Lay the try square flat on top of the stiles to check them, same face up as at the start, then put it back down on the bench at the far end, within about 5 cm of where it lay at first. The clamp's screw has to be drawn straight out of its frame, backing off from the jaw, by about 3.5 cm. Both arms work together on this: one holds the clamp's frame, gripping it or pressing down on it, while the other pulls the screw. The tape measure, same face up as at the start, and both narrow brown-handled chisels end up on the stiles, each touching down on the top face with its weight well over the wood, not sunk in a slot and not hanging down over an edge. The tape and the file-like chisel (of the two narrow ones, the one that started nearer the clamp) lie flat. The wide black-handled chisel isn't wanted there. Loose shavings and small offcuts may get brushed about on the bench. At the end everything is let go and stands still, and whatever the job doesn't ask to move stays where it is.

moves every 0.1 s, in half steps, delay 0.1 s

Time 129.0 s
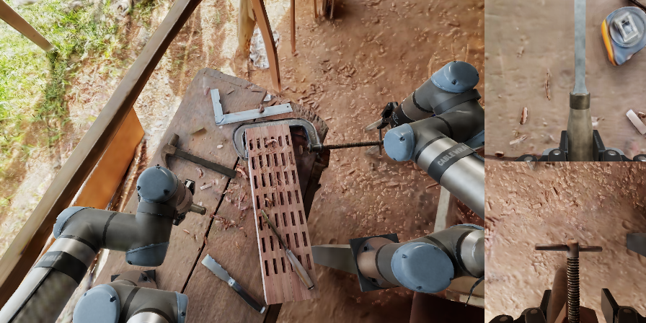C572 R618697341500600500508500400051 L461703280500600500535500594025

L691464432500566500490
L695466408500568500490
L695468383500568500490
L706468353500574500490
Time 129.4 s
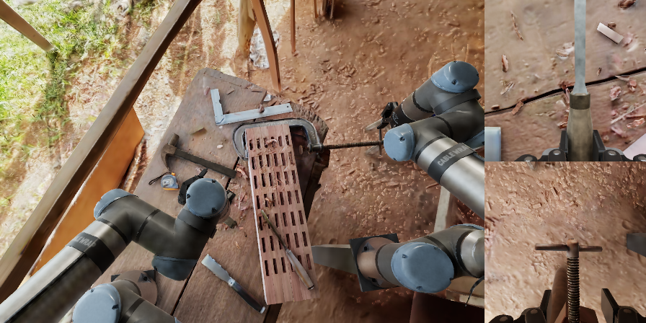C572 R618697341500600500508500400051 L487697272500600500562500579025

L662476376500558500490
L657478356500558500490
L646480345500558500490
L639482332499558502490
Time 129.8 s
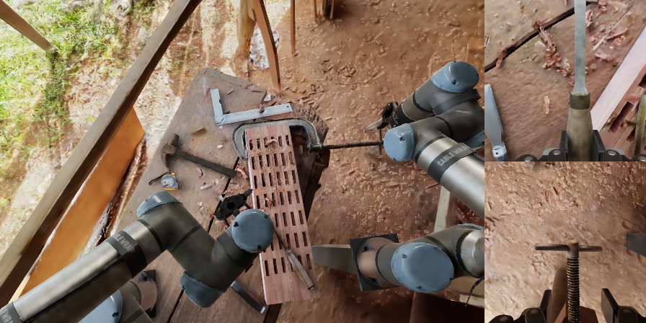C572 R618697341500600500508500400051 L508694257500600500580500559025

L627484331499554502490
L603486348499546502490
L574490381500534500490
L546494421500522500490
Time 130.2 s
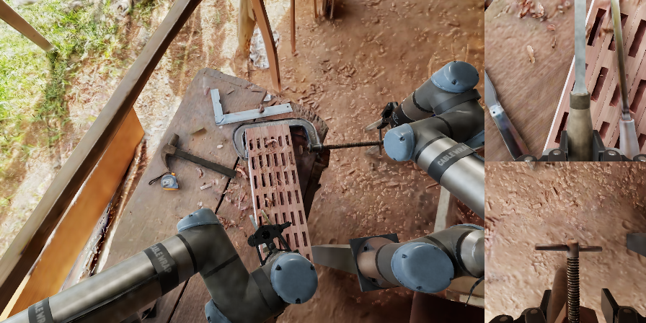C572 R618697341500600500508500400051 L524692238500600500592500540025

L525498453500514500490
L513500475500508500490
L506500487
L502502492
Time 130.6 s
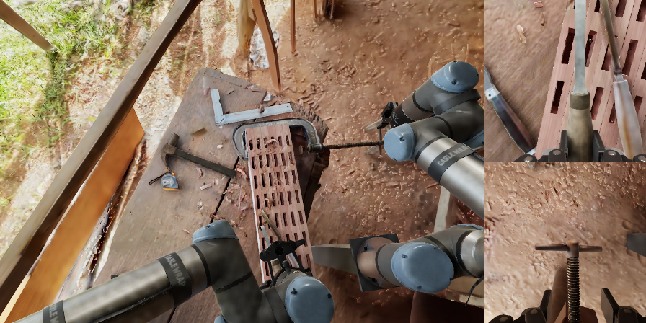C572 R618697341500600500508500400051 L528691231500600500594500533025

hold
hold
hold
hold
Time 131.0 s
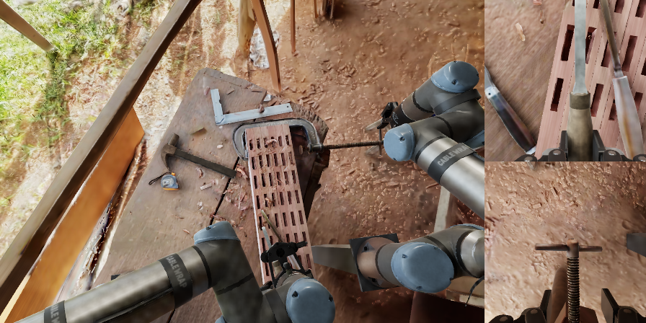C572 R618697341500600500508500400051 L528691230500600500595500532025

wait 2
L499508502
L499516502
L499522502
L500526500
L500526500
L500524500
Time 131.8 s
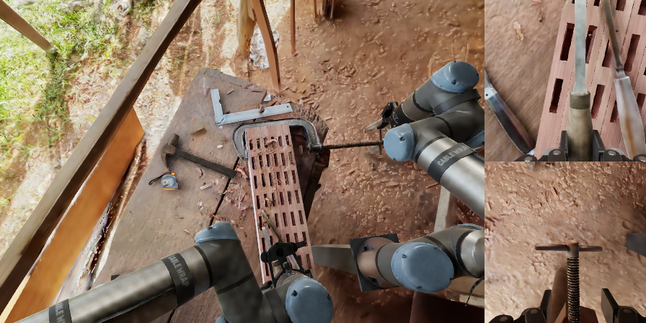C572 R618697341500600500508500400051 L528694230500600500595500532025

L500520500
L500518500
L500518500
L500516500
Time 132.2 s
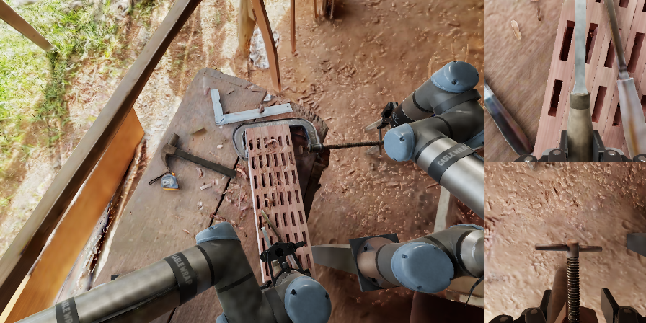C572 R618697341500600500508500400051 L528696230500600500595500532025

L500516500
L500514500
L500514500
L500512500
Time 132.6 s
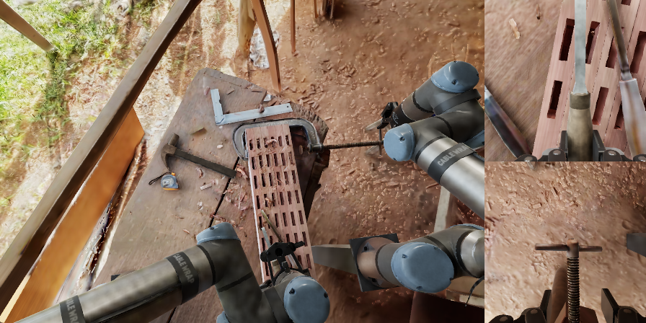C572 R618697341500600500508500400051 L528698230500600500595500532025

L500510500
L500510500
L500508500
L498508499
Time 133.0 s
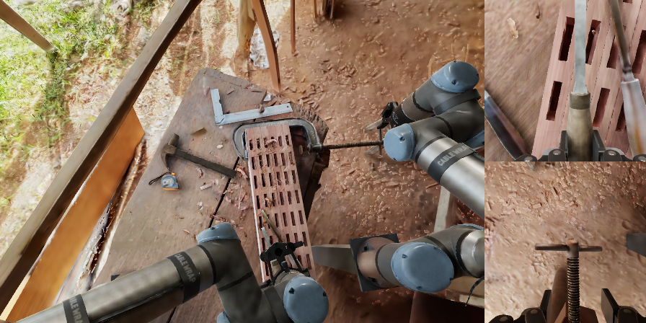C572 R618697341500600500508500400051 L528700230500600500595500532025

L498508499
L498508499
L500508500
L500508500
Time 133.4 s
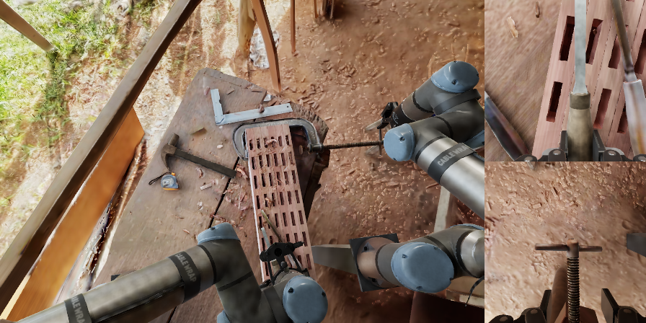C572 R618697341500600500508500400051 L528700230500600500595500532025

L500508500
L500508500
L500508500
L500506500
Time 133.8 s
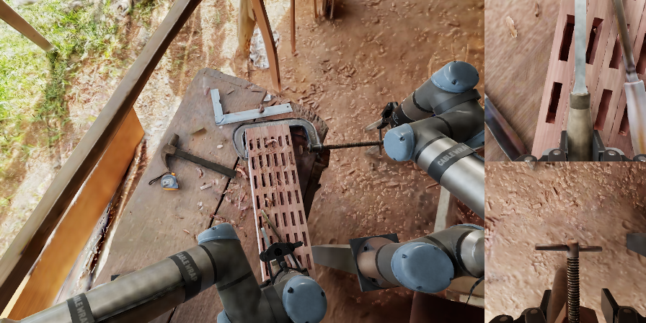C572 R618697341500600500508500400051 L528701230500600500595500532025

hold
hold
hold
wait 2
L500498500500500500528
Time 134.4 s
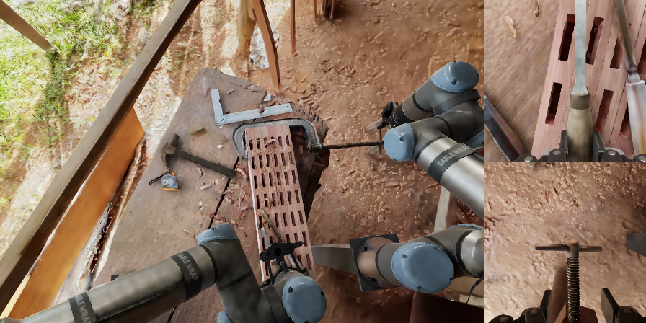C572 R618697341500600500508500400051 L528702230500600500595500532025

L500498500500500500528
L500498500500500500528
L500498500500500500528
L500486500500500500525
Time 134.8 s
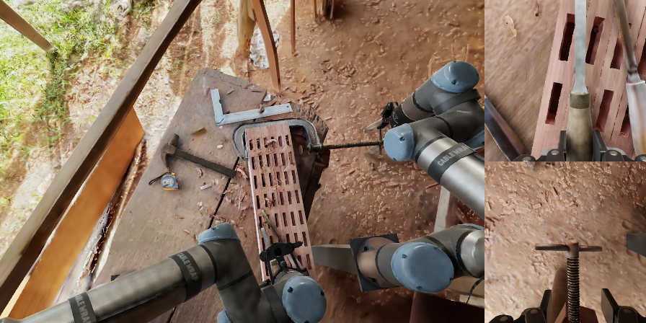C572 R618697341500600500508500400051 L528702230500600500595500532035

L500474500500500500510
L502462501
L502456501
L502456501
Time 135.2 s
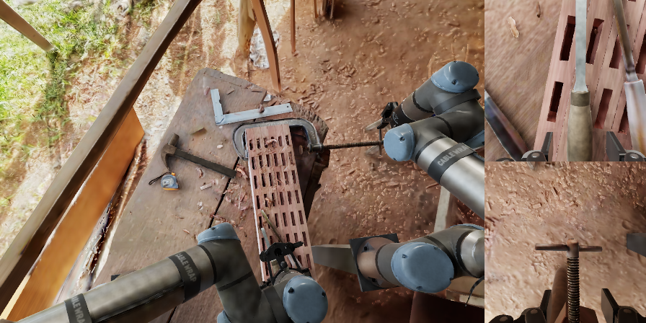C572 R618697341500600500508500400051 L528700230500600500595500532053

L500454500
L499452502
L499450502
L499450502
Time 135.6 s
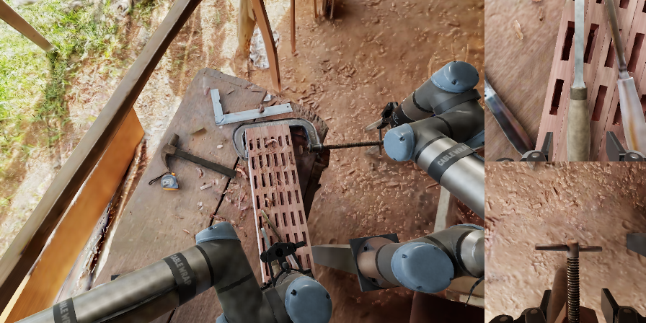C572 R618697341500600500508500400051 L528694230500600500595500532053

L499450502
L499452502
L496452505
L494452509
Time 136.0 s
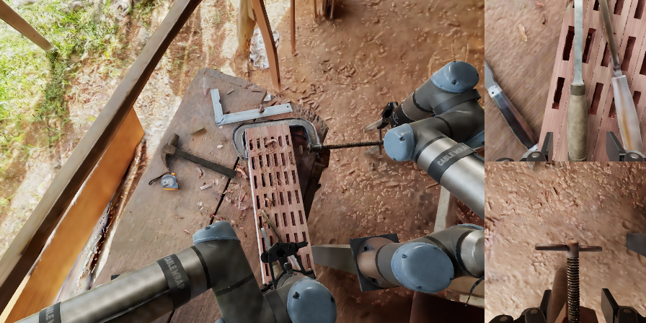C572 R618697341500600500508500400051 L528689230500600500595500532053

L491452510
L489452511
L489454511
L492466508
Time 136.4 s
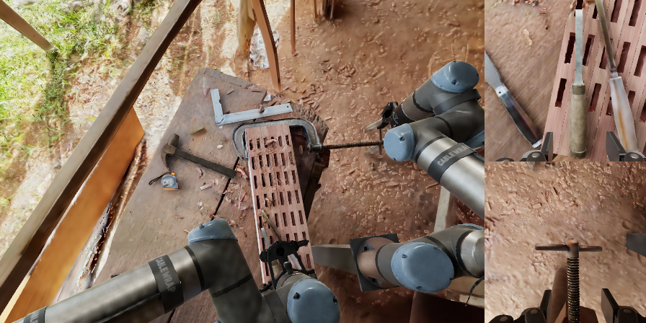C572 R618697341500600500508500400051 L527683231500600500595500532053

L494478507
L497486503
L499492504
L499496502
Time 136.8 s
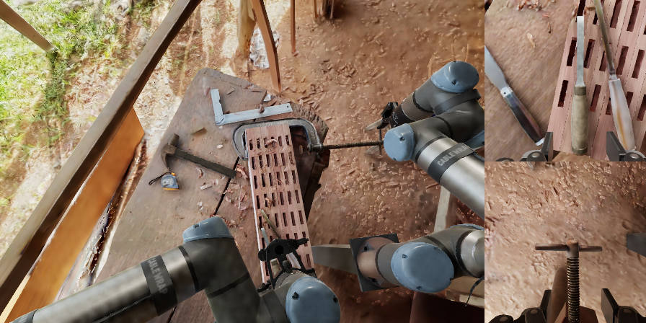C572 R618697341500600500508500400051 L526680231500600500595500532053

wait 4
L497502510
L491508533500498500500
L477518568500496500500
L458530611500494500500
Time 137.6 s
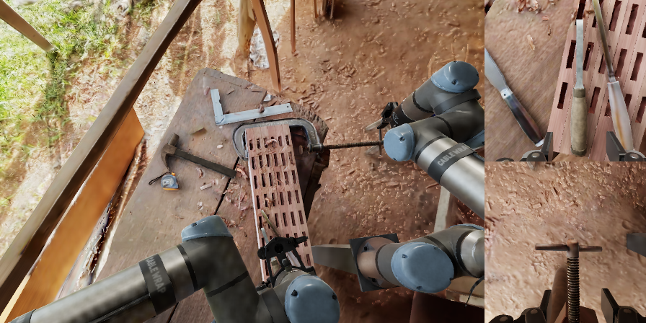C572 R618697341500600500508500400051 L526680233500600500595500533053

L434542652500492500500
L406552686500490500500
L376560711500488500500
L395548666500490500500
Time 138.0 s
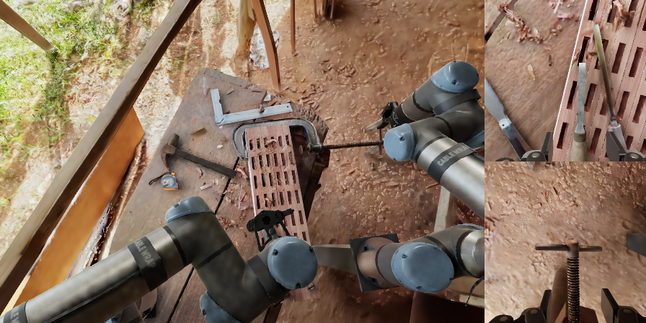C572 R618697341500600500508500400051 L519684250500600500593500535053

L370554674500490500500
L343558675500488500500
L307566684500486500500
L338554645500490500500
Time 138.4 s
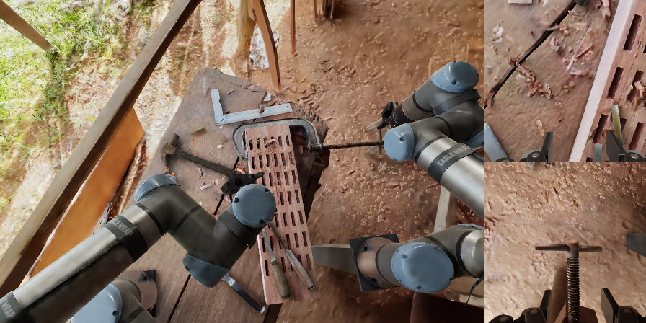C572 R618697341500600500508500400051 L504690272500600500592500540053

L316556637500488500500
L299558622500488500500
L275562613500488500500
L318550583500490500500
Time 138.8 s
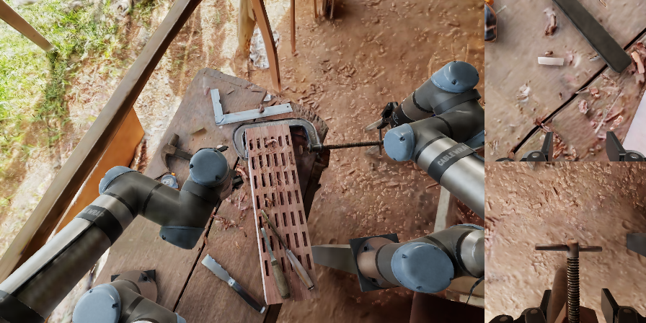C572 R618697341500600500508500400051 L481697290500600501590500544053

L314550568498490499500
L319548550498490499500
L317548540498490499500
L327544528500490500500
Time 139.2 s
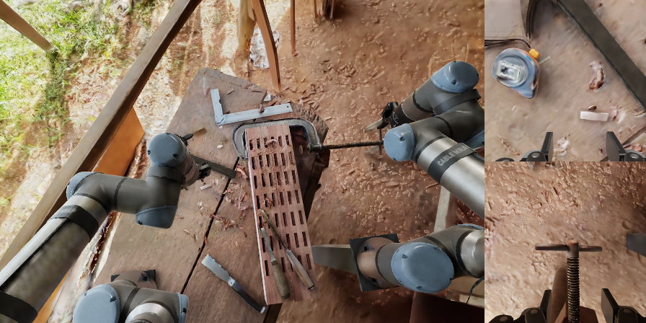C572 R618697341500600500508500400051 L458703300500600500588500548053

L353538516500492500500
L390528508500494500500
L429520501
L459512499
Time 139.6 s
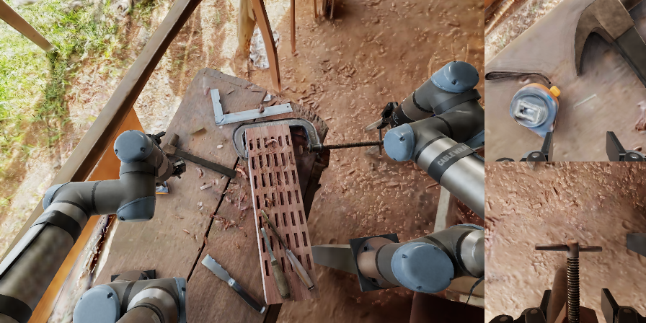C572 R618697341500600500508500400051 L440707303500600500586500551053

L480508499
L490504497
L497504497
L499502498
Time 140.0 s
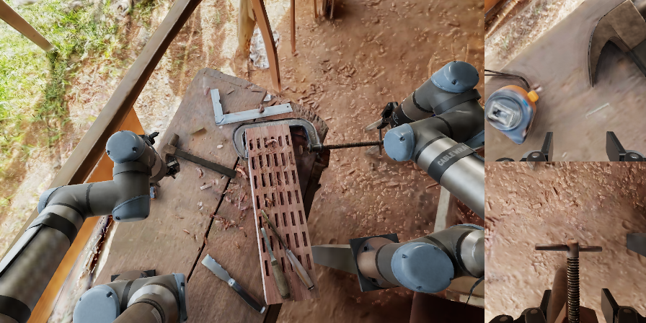C572 R618697341500600500508500400051 L436708303500600500586500552053

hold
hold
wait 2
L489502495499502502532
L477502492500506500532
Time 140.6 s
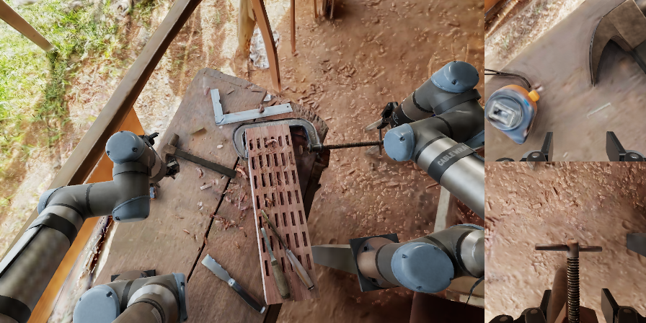C572 R618697341500600500508500400051 L436709303500600500586500552053

L466504487500510500532
L461504485500512500532
L457504484500512500522
L455504484500512500507
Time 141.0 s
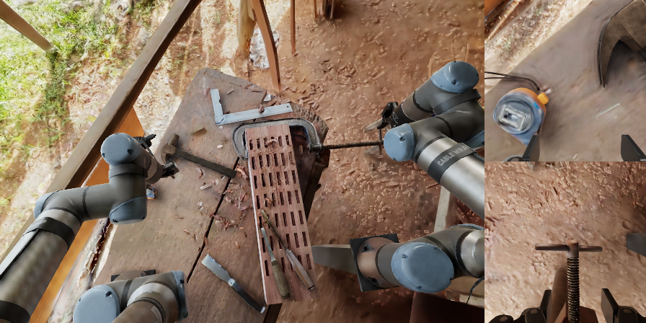C572 R618697341500600500508500400051 L433709301500600500587500549081

L462502488500510500500
L462504486500512500500
L461506485500512500500
L459508485500512500500
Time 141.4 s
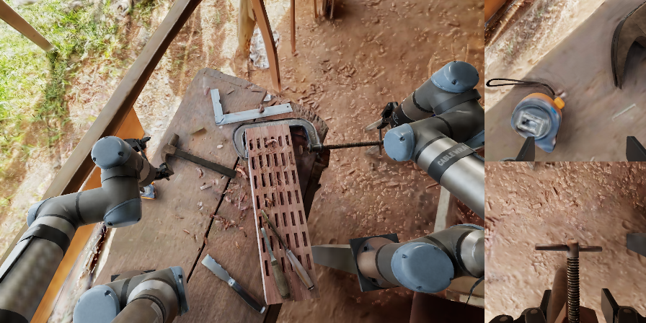C572 R618697341500600500508500400051 L428709300500600500589500545085

L457510484500512500500
L457510484500512500500
L457510484500512500500
L461510485500512500500
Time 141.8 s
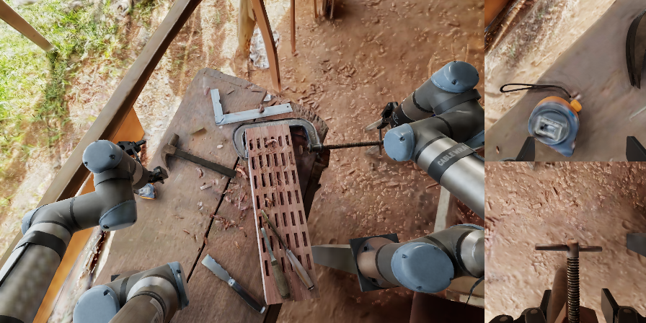C572 R618697341500600500508500400051 L423711298500600500592500540085

L464508486500510500500
L474514491500508500500
L483518495
L488522497
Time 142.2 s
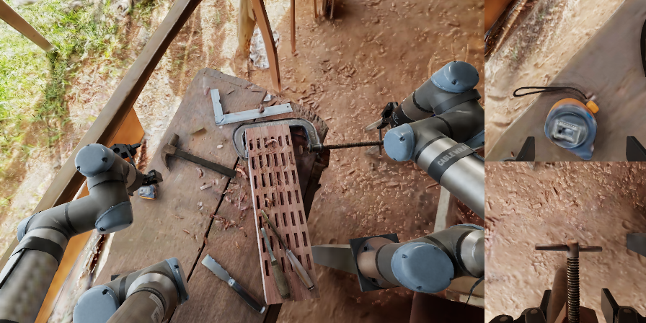C572 R618697341500600500508500400051 L418712296500600500593500536085

L494524498
L496524499
L498522499
L498520499
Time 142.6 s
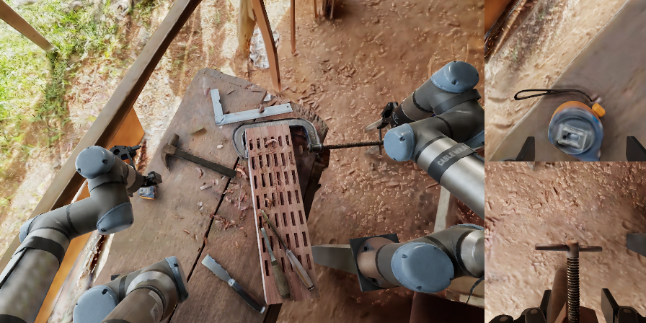C572 R618697341500600500508500400051 L417714296500600500594500535085

L498518499
L498516499
L498516499
L500514500
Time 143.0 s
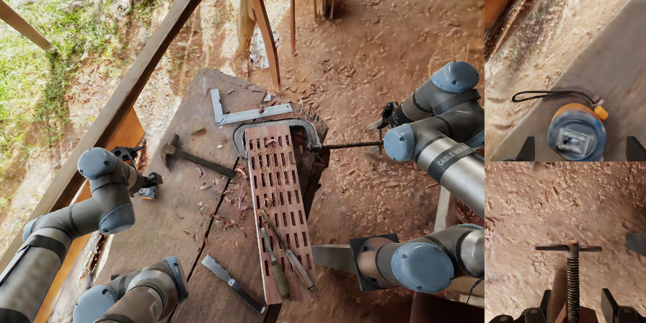C572 R618697341500600500508500400051 L417717296500600500594500535085

L500514500
L500512500
L500510500
L500510500
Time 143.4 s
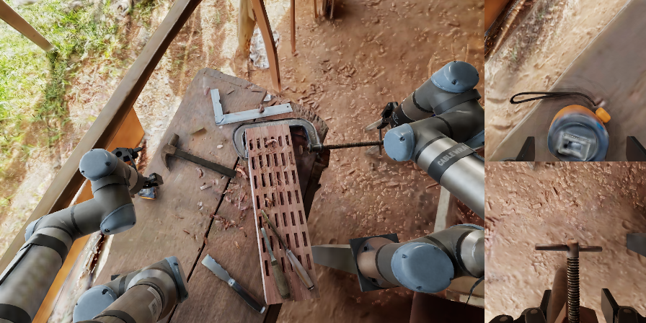C572 R618697341500600500508500400051 L417718296500600500594500535085

L500510500
L500510500
L498508499
L498508499
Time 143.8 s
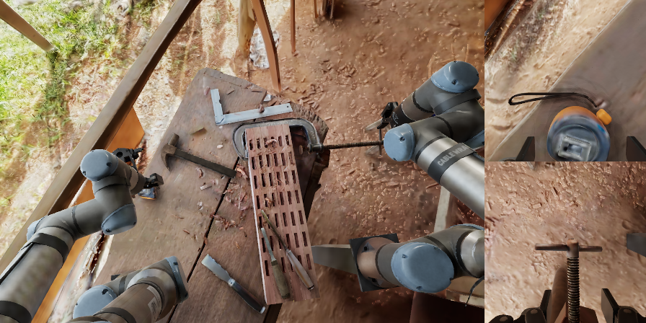C572 R618697341500600500508500400051 L417719296500600500594500535085

L498508499
L500508500
L500510500
L500508500
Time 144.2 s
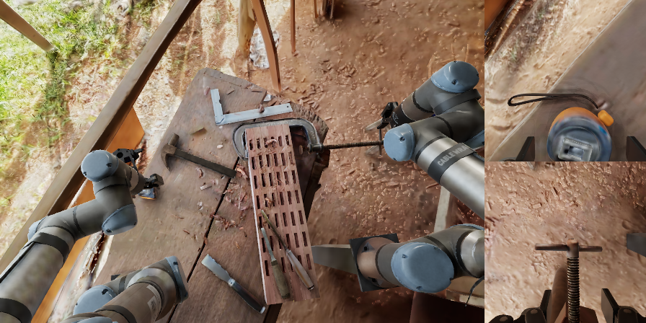C572 R618697341500600500508500400051 L417720296500600500594500535085

L500506500
L500504500
hold
hold
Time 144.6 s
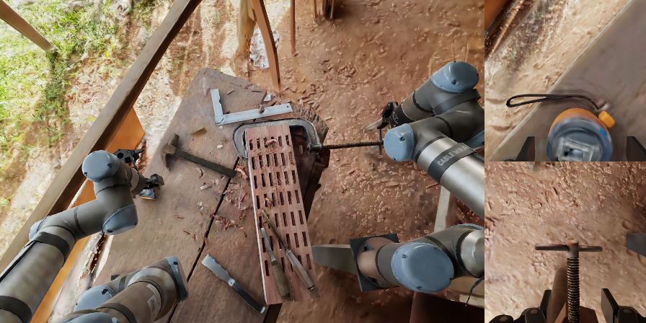C572 R618697341500600500508500400051 L417721296500600500594500535085

hold
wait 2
L500500500500500500460
L500500500500500500460
L500500500500500500460
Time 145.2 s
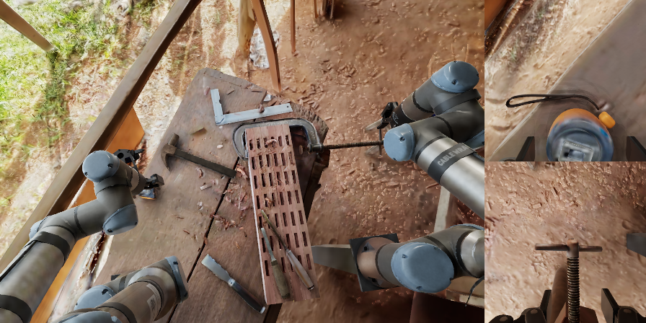C572 R618697341500600500508500400051 L417721296500600500594500535085

hold
L500500500500500500460
L500500500500500500460
L500500500500500500460
